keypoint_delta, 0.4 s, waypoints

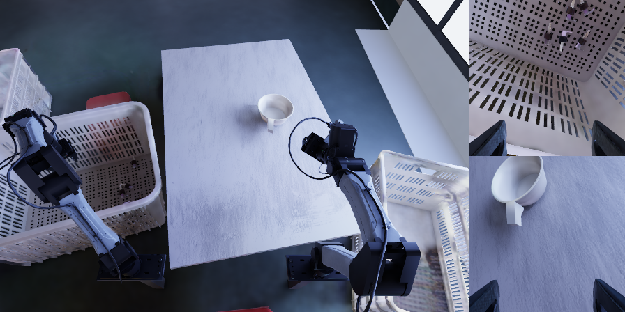R 284 707 517, -9 63 77, 87 43 -25, 65. L -611 826 502, -2 100 2, 76 0 65, 61. Camera 1344, 2 83 55, 100 -2 0

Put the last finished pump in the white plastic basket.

done
